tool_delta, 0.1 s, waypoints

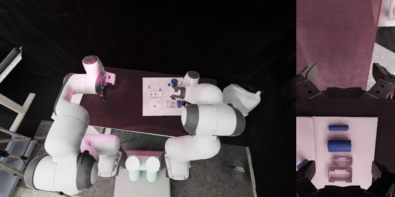R 281 1071 562, -1 100 2, 2 2 -100, 85. L -255 887 502, 2 100 1, -2 1 -100, 85. Camera 1209, 2 88 47, 100 -2 0

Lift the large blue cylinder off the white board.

R509488553499501498500
